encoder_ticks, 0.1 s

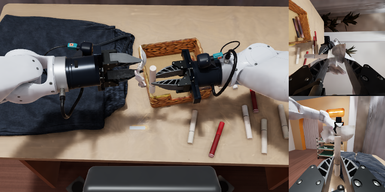R joints -11 -50 -31 -69 96 -39 69, 403 -15 214, -14 99 1, 99 14 1, 14. L joints -12 -35 47 -100 -153 30 -41, 396 23 273, 14 -99 -8, 1 -8 100, 39. Camera 8 3 851, 48 1 -88, 0 -100 -1
1920,1476,1692,1258,3144,1604,2829,14,1917,1652,2579,907,303,2394,1587,39

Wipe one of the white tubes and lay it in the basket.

1920,1476,1692,1258,3144,1604,2829,0,1919,1645,2578,908,299,2391,1590,0
